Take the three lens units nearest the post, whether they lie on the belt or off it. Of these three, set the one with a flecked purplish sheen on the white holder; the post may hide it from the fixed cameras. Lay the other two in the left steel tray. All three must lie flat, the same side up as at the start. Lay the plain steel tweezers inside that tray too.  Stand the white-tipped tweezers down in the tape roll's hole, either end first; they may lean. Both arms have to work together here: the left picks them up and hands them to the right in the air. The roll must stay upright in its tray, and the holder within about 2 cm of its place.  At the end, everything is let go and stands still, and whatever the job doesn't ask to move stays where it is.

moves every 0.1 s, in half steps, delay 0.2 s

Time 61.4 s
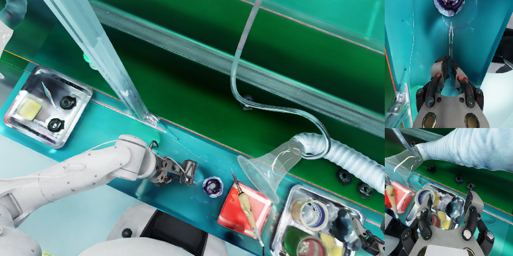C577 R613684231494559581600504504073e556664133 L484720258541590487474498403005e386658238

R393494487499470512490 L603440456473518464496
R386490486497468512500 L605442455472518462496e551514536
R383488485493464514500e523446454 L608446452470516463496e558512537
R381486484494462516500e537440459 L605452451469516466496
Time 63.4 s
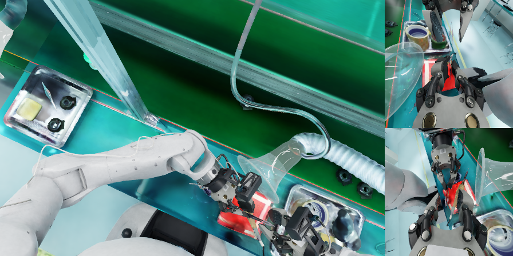C577 R544682230428552546566533567041e573646124 L537692231570532436441474423005e418663254

hold
hold
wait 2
R500500500500500500460
R500500500500500500460
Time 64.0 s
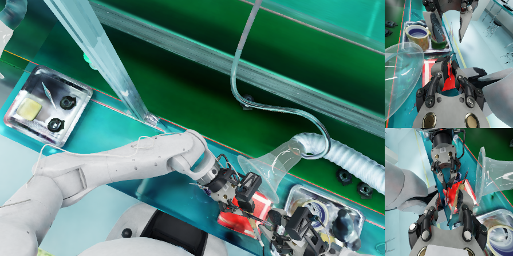C577 R544683229428552546566534567041e573646124 L537692231570532436441474423005e418663254

R500500500500500500472
R500500500500500500491
R500498500500500500492
R500498500500500500492e509492500
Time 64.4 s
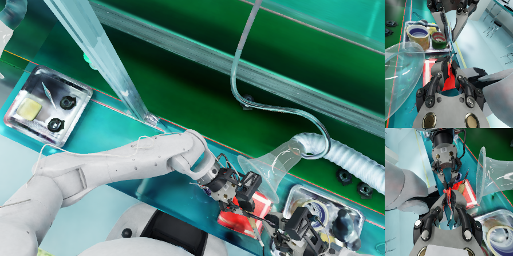C577 R544683229428552545566534567009e574646124 L538692232570533436442474423005e418663254

R501500502500500500492e509492500
R503500501
hold
hold
L500500500500500500536
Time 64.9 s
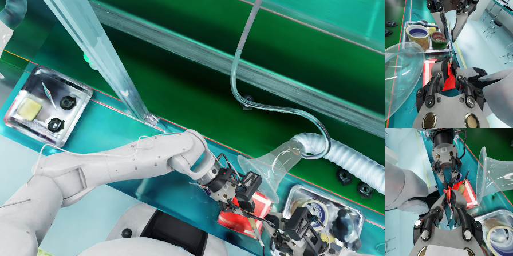C577 R543683229427552545566534567009e574645124 L537692232570532436442474423005e418662254

L498500501500500500536
L496498506500498500528
L493496510500498500509e488478532
R513492494501500493492 L481490522e478470543
R527488488501502487492e511470486 L468488532
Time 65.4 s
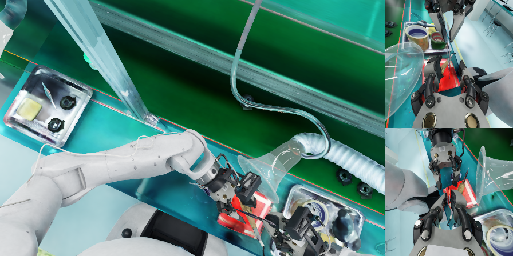C577 R544683229428552545566534567009e575645124 L537691232570532436441474423039e417662255

R554486484496504477492e516460482 L462478541
R575490482493506470492 L459470545
R599486486496512462492 L462466548e462458537
R614486486497516460492 L464466542e464454538
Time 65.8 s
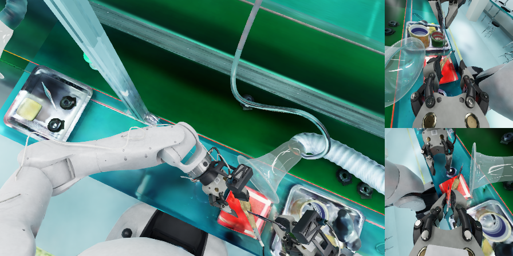C577 R552681228436561546572526565009e576640122 L530688237570532436441473424039e411656261

R612484491498518461492 L474476529
R604482497498516466492 L483482521
R584484502497514475492e515480500 L491490509
R574488504497512479492e519478503 L496498506
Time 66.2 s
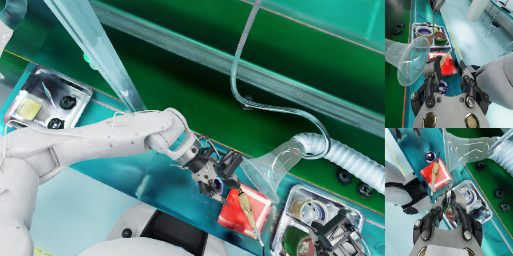C577 R574678226460576550583507556009e576637120 L524682244570532436442474423039e405650267

R551502501497508484492 Le499482518
R533512500499506487492 Le501478522
R512510501499504494492 L500504504
R500504500e502494499 L500504504
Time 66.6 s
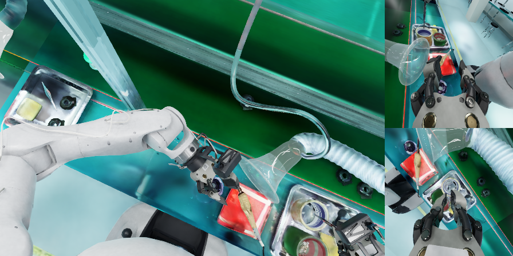C577 R587677226475582552587495549009e578635120 L523680244570531436441474423039e404648268

Re504492498
hold
hold
hold
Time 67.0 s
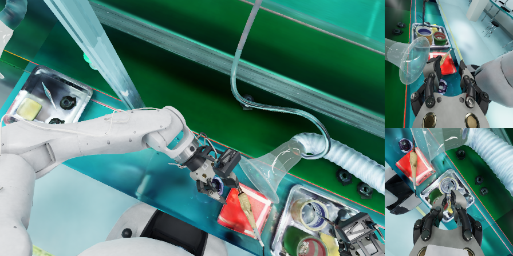C577 R588677226478582552587493548009e578635120 L523681244570532436441474423039e404647269

hold
hold
hold
hold
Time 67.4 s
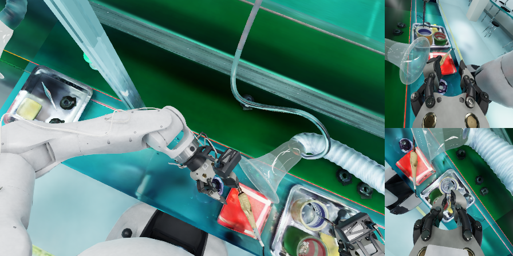C577 R588677226477582552587494548009e578635120 L523681244570532436442474423039e404646270

R500512500
R500522500
R497546499
R500560500
R497572499e496508502
R496572500e501504502
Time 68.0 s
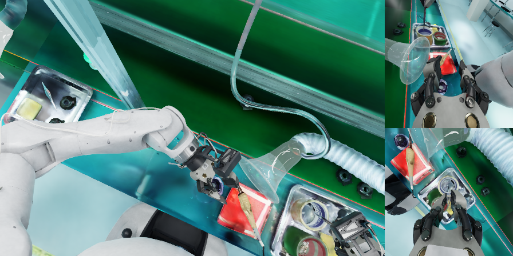C577 R589684226478583552587492548009e577636120 L523681245570532436442474423039e404646270

R496564495
R497552497
R498534501
R498522501e514486502
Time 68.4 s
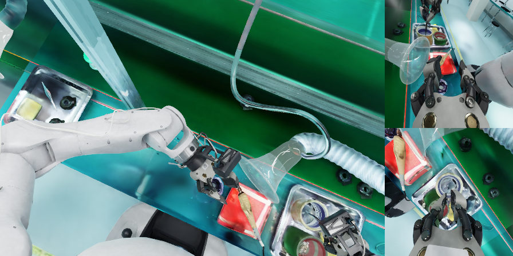C577 R589697226478583552587493548009e577637120 L523681245570532436442474423039e404646270

R498510501e515482500
R498508495
R498504496
hold
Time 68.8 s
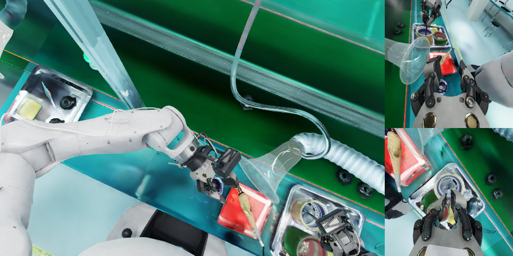C577 R588700227478582552587493548009e578636120 L523681245570532436442474423039e404646270

hold
R500502500498500501532
R500500500498500501532
R500498500501500502526
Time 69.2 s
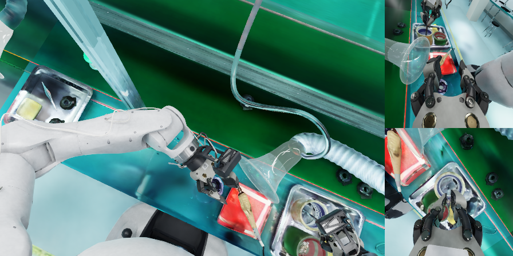C577 R588700226478583552587493548012e578636120 L523681245570532436442474423039e404646270

R500498500501500502508e513480499
R501492497e514474498
R501488493
R503468492
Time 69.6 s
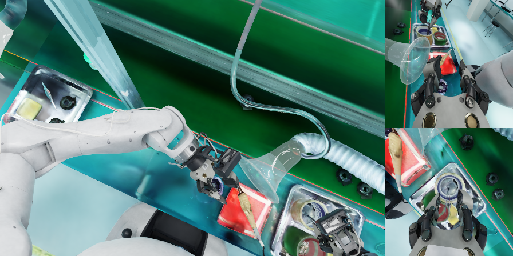C577 R588700226477582552588494548040e579635120 L523681245570532436442474423039e404646270

R506452489
R509438485
R510432482e495466480
R508434483e496464482
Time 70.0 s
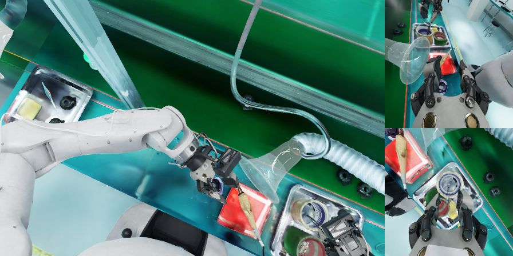C577 R589692224477583551587495548040e579631118 L523681245570532436442474423039e404646270

R506444484
R504460489
R504474494
R501488497
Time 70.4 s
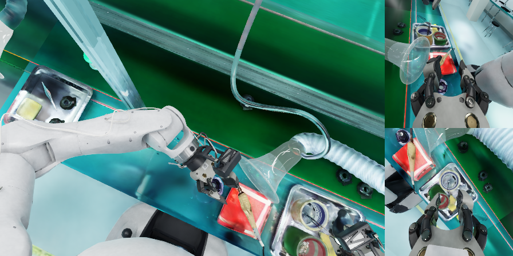C577 R591681221477583551587494548040e578627115 L523681245570532436442474423039e404646270

R498494501
R496498502
R496498502
hold
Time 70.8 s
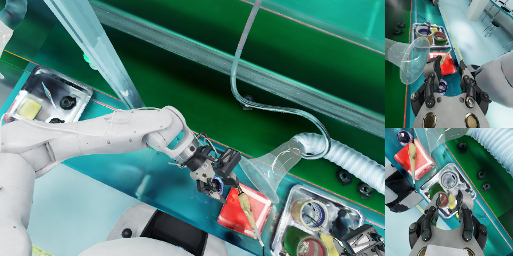C577 R591679220477583551587494548040e577626115 L523681245570532436442474423039e404646270

hold
hold
hold
hold
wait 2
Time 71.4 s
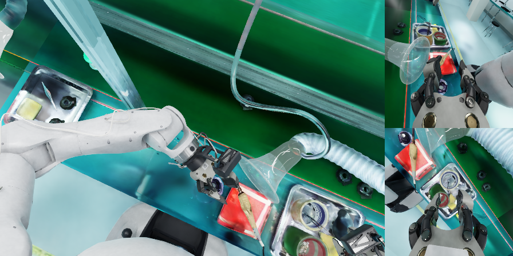C577 R591679220477583552587494548040e577626115 L523681245570532436442474423039e404646270

hold
hold
hold
hold
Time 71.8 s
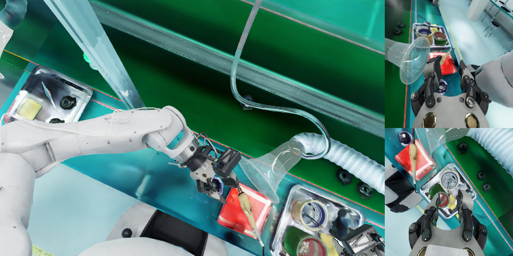C577 R591679220477582552587494548040e577626115 L523681245570532436442474423039e404646270

hold
hold
hold
hold
